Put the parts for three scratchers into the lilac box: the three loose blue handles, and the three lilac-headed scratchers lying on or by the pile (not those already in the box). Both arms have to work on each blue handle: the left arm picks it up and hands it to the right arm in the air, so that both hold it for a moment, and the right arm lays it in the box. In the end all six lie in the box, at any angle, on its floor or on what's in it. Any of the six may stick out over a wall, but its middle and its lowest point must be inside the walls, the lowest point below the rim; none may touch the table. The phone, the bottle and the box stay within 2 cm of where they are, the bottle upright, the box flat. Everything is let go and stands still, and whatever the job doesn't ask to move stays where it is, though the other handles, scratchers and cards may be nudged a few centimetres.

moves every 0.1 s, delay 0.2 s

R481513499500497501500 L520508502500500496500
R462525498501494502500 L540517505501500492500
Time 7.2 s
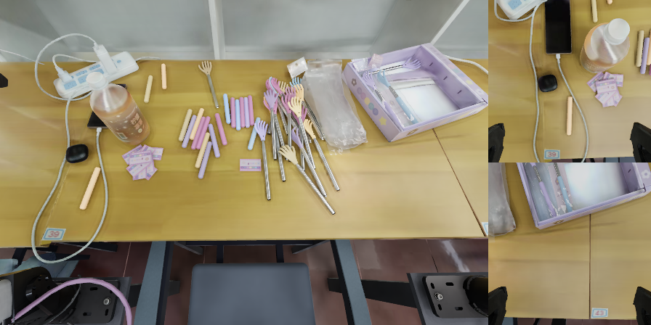C563 R628555311499589546600500503090 L408553309501587549600499499090

R443538496501492503460 L561525506501499487460
R437538497504493504460 L567525507503496485460
R436537501506494504460 L569523511505493483470
R436538504507496505465 L569522514506491482489
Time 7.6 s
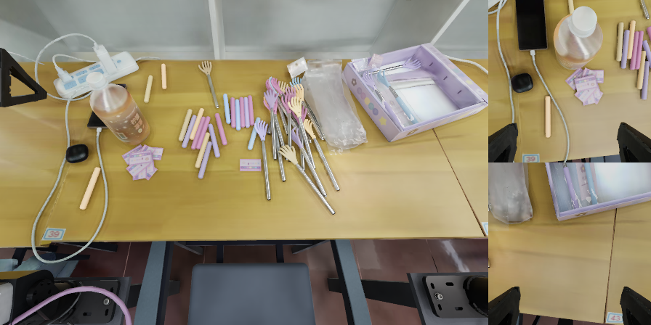C563 R614565309492590542599502514061 L422560309510588546599492494061

R435538507508496505475 L570522517506490481494
R435538508508497506492 L571521519506490480500
R433536509509497506500 L572521520506490479500
R432538511508497506500 L574523522505491479500
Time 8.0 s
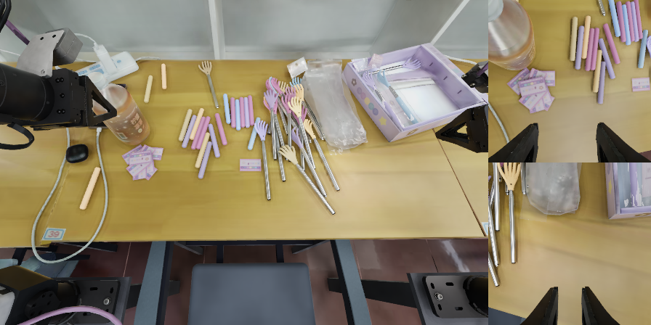C563 R591581305484590541596505528017 L446571309524586546597477494041

R430539510507498506500 L568520521505491480500
R430539510507500507500 L562516521505492481500
R435533510507502506500 L546507519505492485500
R441529510507503506500 L534502516505493488500
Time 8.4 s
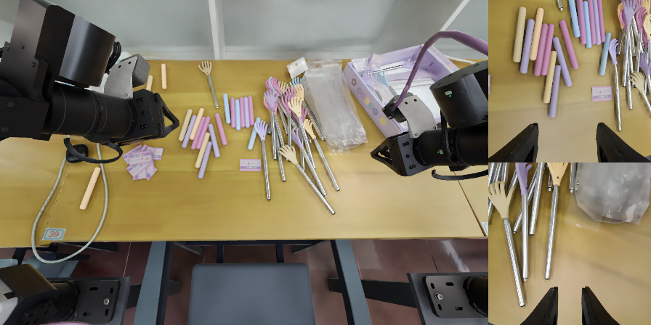C563 R569597304477588541592507538017 L469582312536581547592461497041

R456518511507505505500 L519497512504495492500
R467510511506505505500 L509497508503496495500
R480498512506505505500 L503499506502497497500
R487492511505504504500 L501501504
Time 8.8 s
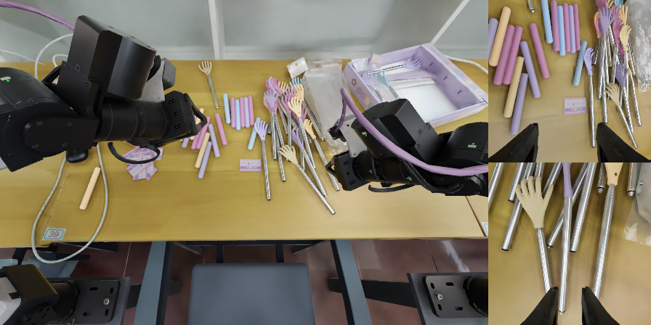C563 R552610303475588541591508540017 L480584315542575551587451500041

R492491510505504503500 L500502502
R494492508504503502500 L500502502
R496494506503502501500 L500502501
R496495505 L500502501
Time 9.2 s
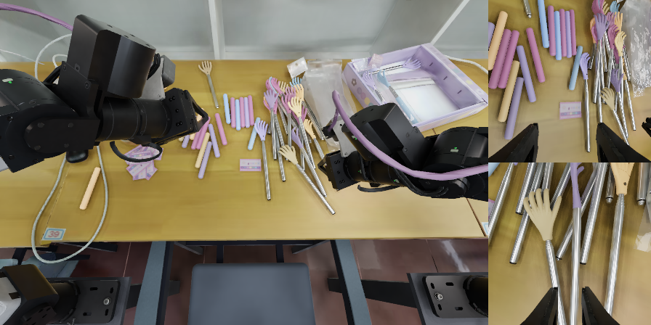C563 R549610305473586544592510538017 L480583316543573553586449500041

R497496504
R498498502
hold
hold
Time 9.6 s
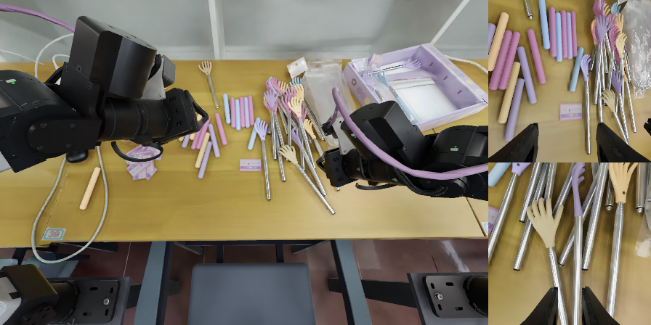C563 R548609306473584546593510537017 L480583316542573553586449501041

hold
hold
R500514500497500497500
R500527499494500493500
R502539500492500491500
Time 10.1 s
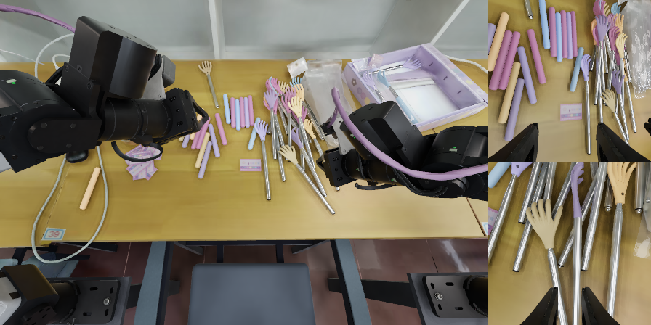C563 R548609306474584547593509536017 L480583316542573553586449501041

R505542500492501490500
R505534499493501492500
R503526501495501494500
R502515501497500496500
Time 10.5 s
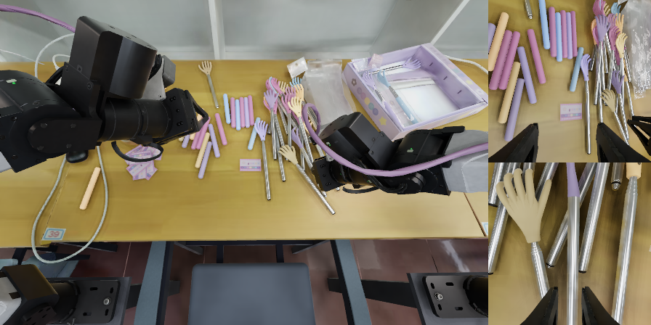C563 R548621306482590540593503536017 L480583316542573553586449501041

R502509501498500497500
R503504501
R504503500
R505503499
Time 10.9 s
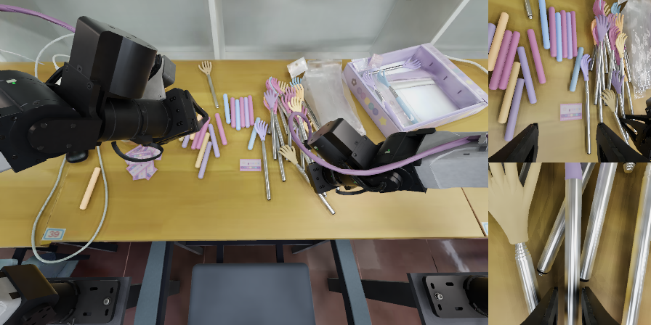C563 R548626306486592537593500535017 L480583316542573553586449501041

R505503499
R505503499
R505503499
R505503499499500499484
R504503498499500499484
R503502497499500499493
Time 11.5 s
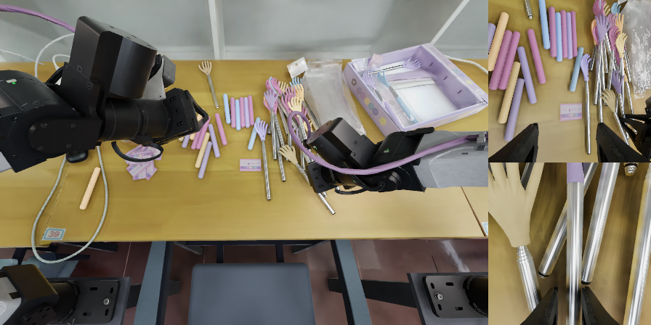C563 R548626307486592537594500535013 L480583316542573553586449501041

R503502497499500499493
R503502498499500499493
R503502498
R502502498
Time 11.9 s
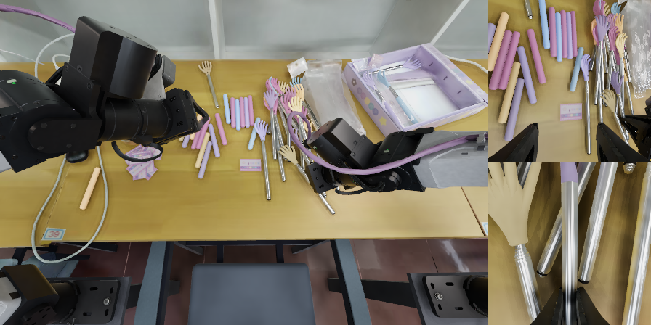C563 R548626306486592537594500535009 L480583316542573553586449501041

R502502498
R502502498
R502502498
R502502498
R502502498
R502502498
R502502498
R502502498
R502502498
R502502498
R502502498
R502489498501500502493
R502476498504500505493
R501456500507499510493
R497437504511499515493
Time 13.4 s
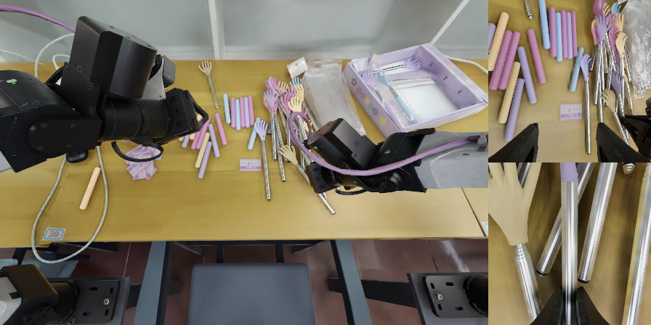C563 R549626306486592537594500535009 L480583316542573553586449501041

R501430515513499517493
R508432523513500516493
R528451532510500510493
R542467537507499506493
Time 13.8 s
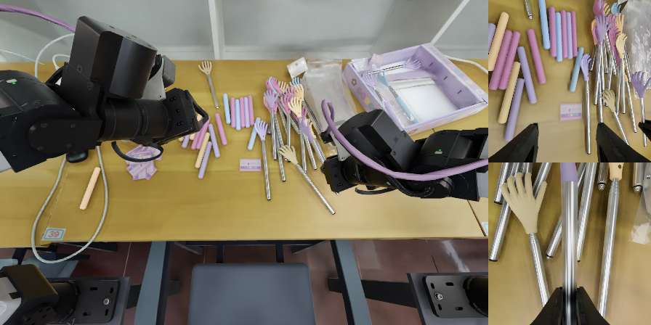C563 R552612306478587544593506535009 L480583316542573553586449501041

R554479542505497502493
R557482545504495500493
R556481547505493499493
R554480549505492499493
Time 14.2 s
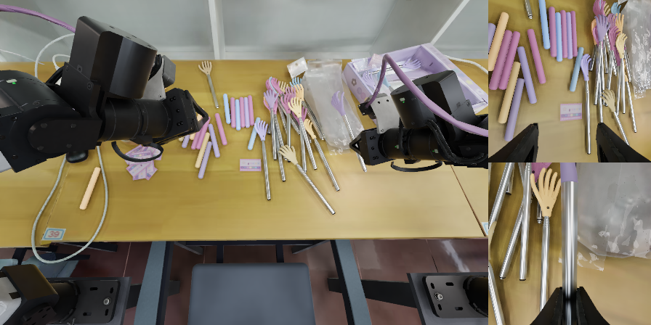C563 R570606318479585548595507529009 L480583316542573553586449501041

R553478553507491499493
R553478557507491499493
R555479556507491498493
R556479556507491498493
